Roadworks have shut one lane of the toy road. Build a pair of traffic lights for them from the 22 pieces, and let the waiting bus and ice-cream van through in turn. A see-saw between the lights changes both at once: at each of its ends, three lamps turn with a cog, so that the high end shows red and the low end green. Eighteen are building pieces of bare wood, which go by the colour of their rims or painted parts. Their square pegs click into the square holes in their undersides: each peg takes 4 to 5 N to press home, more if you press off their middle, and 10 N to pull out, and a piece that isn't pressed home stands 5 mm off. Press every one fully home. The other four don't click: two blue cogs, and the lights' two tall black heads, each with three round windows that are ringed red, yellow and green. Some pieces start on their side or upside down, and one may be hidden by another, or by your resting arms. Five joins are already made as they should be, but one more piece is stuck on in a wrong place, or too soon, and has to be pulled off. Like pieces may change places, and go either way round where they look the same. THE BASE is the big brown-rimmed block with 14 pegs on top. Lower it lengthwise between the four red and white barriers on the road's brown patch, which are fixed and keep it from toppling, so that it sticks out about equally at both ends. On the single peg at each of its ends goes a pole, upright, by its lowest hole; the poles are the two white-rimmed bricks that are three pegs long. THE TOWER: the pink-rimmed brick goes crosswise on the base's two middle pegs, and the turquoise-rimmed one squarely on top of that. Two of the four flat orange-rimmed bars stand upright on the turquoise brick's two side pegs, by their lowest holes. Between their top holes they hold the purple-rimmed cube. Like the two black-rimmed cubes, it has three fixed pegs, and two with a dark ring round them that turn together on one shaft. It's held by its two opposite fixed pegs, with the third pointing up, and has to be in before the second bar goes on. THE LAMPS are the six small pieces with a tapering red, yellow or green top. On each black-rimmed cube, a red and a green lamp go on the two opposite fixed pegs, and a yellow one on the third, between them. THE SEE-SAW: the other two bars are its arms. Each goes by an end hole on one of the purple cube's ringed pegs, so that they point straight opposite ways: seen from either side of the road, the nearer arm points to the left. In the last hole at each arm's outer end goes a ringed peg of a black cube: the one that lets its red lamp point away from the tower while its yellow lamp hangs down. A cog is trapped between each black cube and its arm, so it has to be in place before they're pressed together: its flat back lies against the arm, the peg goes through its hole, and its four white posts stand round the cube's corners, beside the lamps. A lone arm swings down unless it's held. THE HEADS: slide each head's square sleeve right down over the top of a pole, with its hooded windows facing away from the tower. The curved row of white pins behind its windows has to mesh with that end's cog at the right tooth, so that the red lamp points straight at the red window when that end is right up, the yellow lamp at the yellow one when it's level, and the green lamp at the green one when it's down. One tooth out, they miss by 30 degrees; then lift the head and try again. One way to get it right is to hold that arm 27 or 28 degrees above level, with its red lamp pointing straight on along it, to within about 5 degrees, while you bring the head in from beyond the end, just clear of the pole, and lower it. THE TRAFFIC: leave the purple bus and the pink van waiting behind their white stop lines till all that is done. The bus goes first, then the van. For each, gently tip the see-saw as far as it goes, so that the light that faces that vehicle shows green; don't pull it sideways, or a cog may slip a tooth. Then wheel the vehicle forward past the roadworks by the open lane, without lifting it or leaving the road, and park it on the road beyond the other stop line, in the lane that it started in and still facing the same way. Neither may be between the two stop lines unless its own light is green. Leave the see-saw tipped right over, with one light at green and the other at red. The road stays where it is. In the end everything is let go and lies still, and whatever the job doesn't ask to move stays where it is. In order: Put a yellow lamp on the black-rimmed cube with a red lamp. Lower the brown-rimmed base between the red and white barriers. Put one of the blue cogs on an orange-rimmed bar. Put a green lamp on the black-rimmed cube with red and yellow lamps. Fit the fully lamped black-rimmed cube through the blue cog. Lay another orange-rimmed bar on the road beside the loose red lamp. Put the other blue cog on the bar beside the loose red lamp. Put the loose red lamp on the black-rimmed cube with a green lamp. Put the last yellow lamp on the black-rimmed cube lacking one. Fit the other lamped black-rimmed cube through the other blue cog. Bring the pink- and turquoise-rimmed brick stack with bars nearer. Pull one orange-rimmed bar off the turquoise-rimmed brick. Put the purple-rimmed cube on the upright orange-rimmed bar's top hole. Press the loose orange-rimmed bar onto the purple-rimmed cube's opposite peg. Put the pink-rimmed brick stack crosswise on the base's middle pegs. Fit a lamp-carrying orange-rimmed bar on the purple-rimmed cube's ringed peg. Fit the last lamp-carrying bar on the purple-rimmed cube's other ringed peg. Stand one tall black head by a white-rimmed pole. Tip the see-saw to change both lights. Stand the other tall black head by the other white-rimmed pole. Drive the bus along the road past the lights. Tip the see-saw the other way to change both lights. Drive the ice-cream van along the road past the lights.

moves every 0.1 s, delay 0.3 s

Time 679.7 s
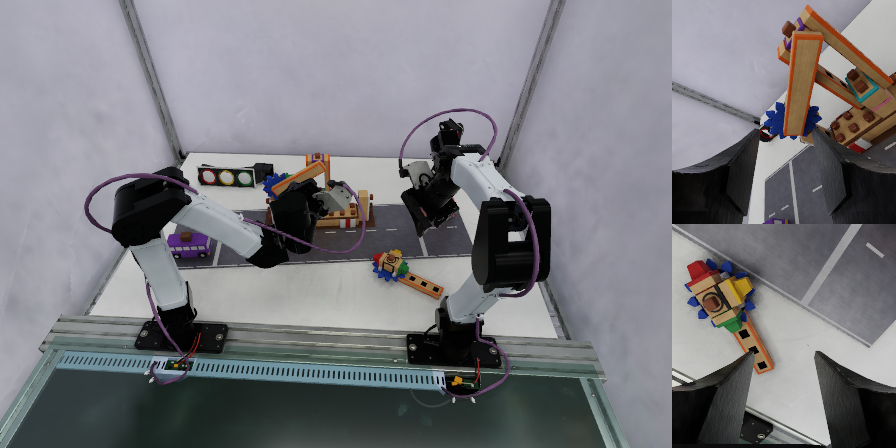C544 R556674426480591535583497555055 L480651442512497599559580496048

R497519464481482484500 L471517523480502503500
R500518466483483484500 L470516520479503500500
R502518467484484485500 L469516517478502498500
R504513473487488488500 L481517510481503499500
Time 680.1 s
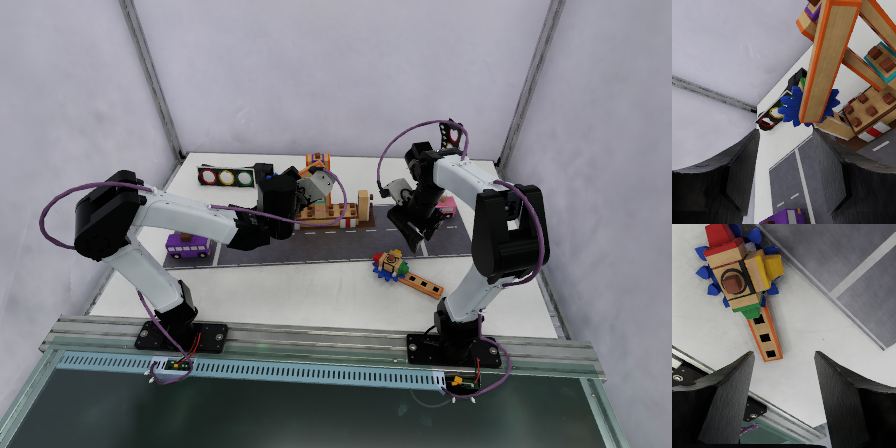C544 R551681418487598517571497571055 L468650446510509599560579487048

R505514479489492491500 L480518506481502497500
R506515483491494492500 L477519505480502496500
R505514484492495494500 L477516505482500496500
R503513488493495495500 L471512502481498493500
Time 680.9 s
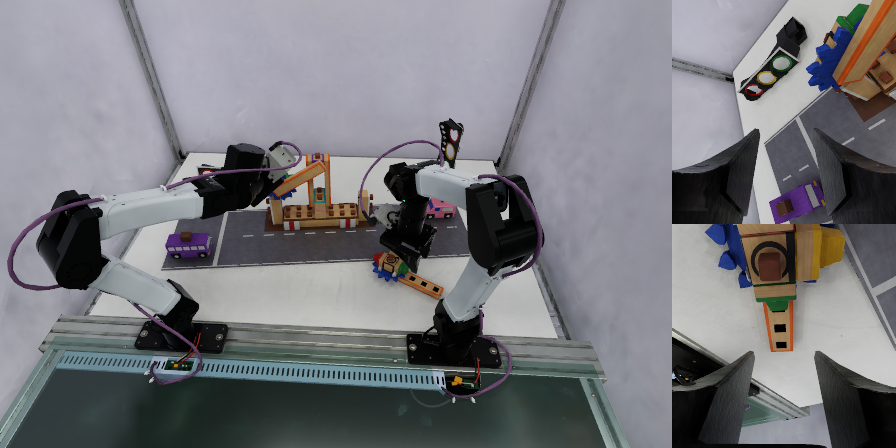C544 R550689410499600503559499581055 L447653454508537593565569467048

R501502492496497497500 L478511491482498488500
R501502492495497497500 L477509487482497486500
R502502491495497497500 L479509483481497483500
R502502491495497497500 L474505482480495479500
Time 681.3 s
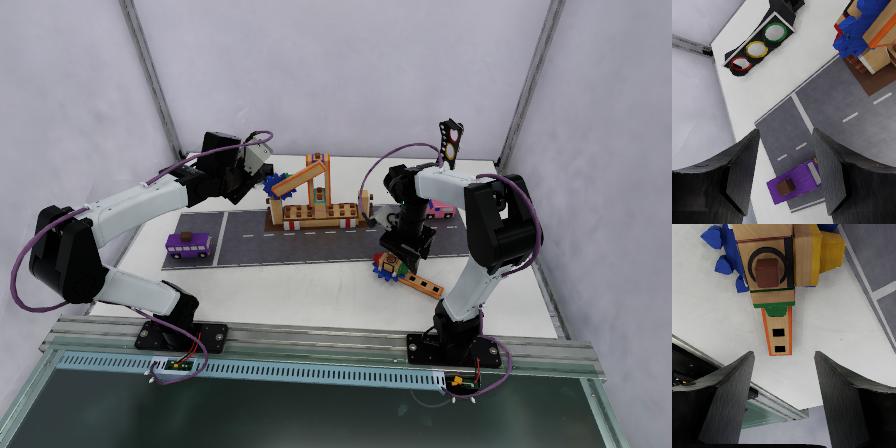C544 R550691410499600503558498581055 L436655453506548587571559462048

R502501491495497497500 L472502480481493476500
R502502491495497497500 L477498481483495474500
R502502491495498497500 L482496482485497473500
R502502491495498497500 L494497488489500478500
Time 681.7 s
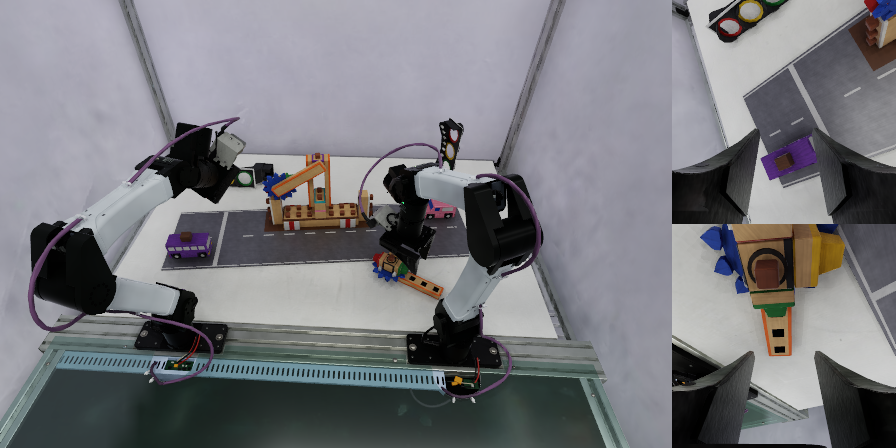C544 R550691411499600503558498581055 L422655449506560580583542462048

R502501491495497497500 L499496494493502480500
R502502491495497497500 L502496499495503482500
R502502491495498497500 L497494502496502484500
R502502491495498497500 L496492505497501486500
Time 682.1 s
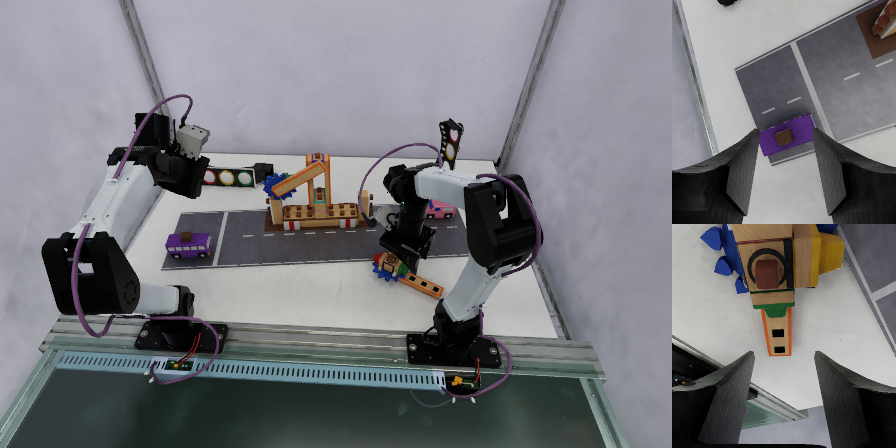C544 R550691411499600503558498581055 L411653445511566575592521468048

R502502491495498497500 L499494506498503488500
R502502491495498497500 L501496506498504490500
R502502491495498497500 L501497506498504491500
R502501491495498497500 L500496507499504493500
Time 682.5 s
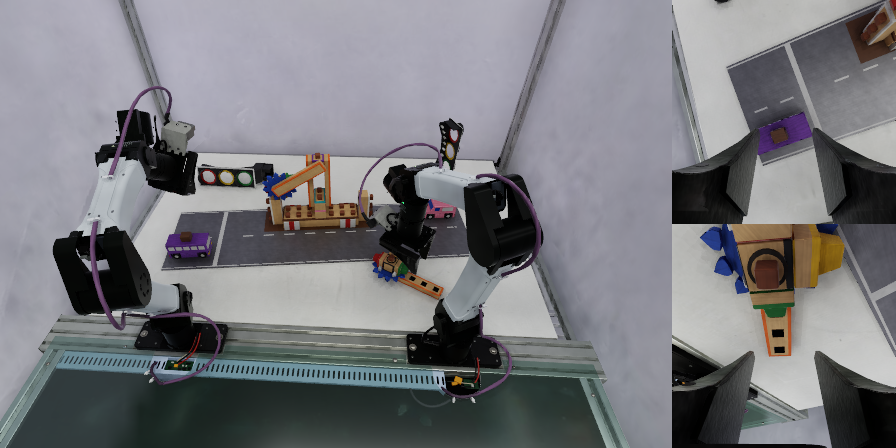C544 R550691411499600503558498581055 L408651445517565574595510470048

R502500492496498498500 L499496508499503493500
R502499493497499499500 L498496508499503494500
R502499495 L500497507499503494500
R502499495 L502499506499503495500
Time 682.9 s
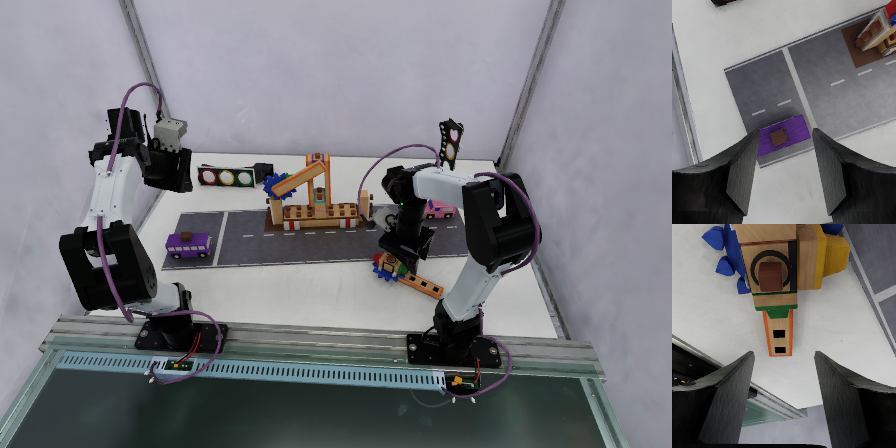C544 R550691410500600502557499582055 L407650446520563575595505470048

R502499495 L504500505498503496500
R502499495 L504500505498503496500
R502499495 L504500505498503496500
R502499495 L504500505498503496500
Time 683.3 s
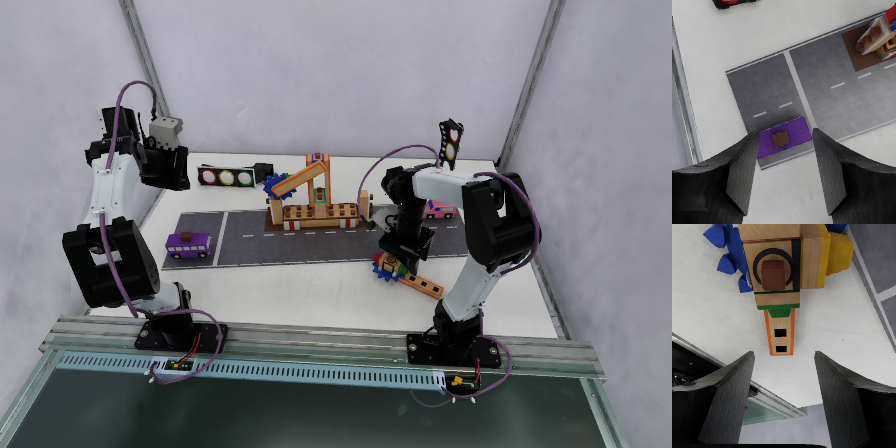C544 R550691410501600501557499582055 L406649446521562575595504470048

R502499496 L504500505498503496500
R501499497 L503500505498503497500
L503500505498503497500
L503501504498502497500
L503501502499502497500
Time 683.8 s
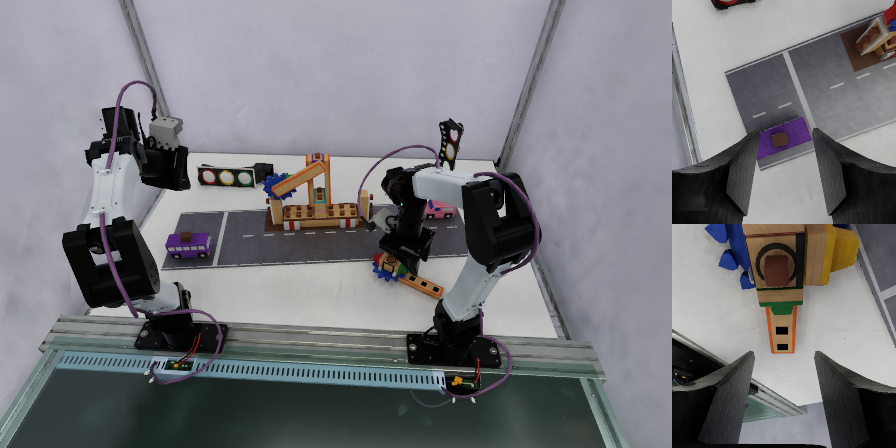C544 R550691409501600500557500582055 L406649446522562575595503470048

L502500502499502497500
L502500502499502497500
L502501502
L502501502
